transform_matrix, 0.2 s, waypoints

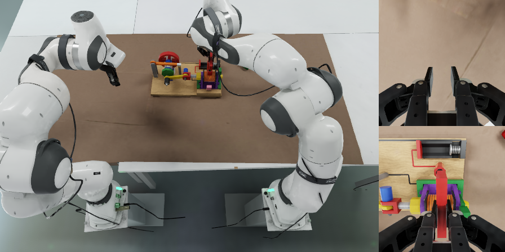R 575 -82 175, 0 -1 -100, -3 -100 1, 15. L 431 341 203, 1 0 -100, -95 -32 -1, 28. Camera -179 1 1049, 42 2 -91, 0 -100 -2
right matrix: 0.999 -0.032 -0.005 0.575 -0.032 -0.999 -0.012 -0.082 -0.004 0.013 -1.000 0.175; gripper: 0.015
left matrix: 0.319 -0.948 0.007 0.431 -0.948 -0.319 0.003 0.341 -0.001 -0.008 -1.000 0.203; gripper: 0.028

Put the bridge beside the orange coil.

right matrix: 0.999 -0.034 0.000 0.575 -0.034 -0.999 -0.002 -0.081 0.000 0.002 -1.000 0.169; gripper: 0.000
